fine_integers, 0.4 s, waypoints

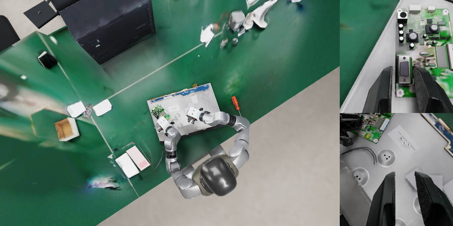R 308 -77 93, 57 40 -72, 57 -82 0, 20. L 365 77 26, 67 12 -73, 15 -99 -2, 21. Camera 269 75 1338, 8 -5 -100, -55 -84 0
30826,-7693,9331,-25971,-8173,-10406,2046,36487,7691,2572,-28491,-2043,-11155,2097

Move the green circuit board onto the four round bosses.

30773,-7457,9247,-26001,-8116,-10342,1995,36498,7905,4252,-28490,-1976,-11168,1982
